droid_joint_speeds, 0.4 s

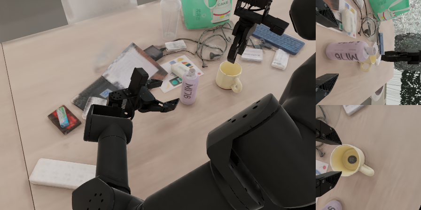R joints -81 -66 86 -106 18 -58 78, 349 -251 146, -1 0 -100, -17 99 0, 60. L joints -31 46 -50 -91 32 -1 -60, 398 37 115, -8 -94 -34, -100 9 0, 98. Camera 1 441 786, 46 -39 -80, -64 -76 0

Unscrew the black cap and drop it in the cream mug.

[0.00, -0.02, 0.00, -0.01, 0.00, 0.01, -0.01, 0.36, 0.00, 0.00, 0.00, 0.00, 0.00, 0.00, 0.00, 0.09]
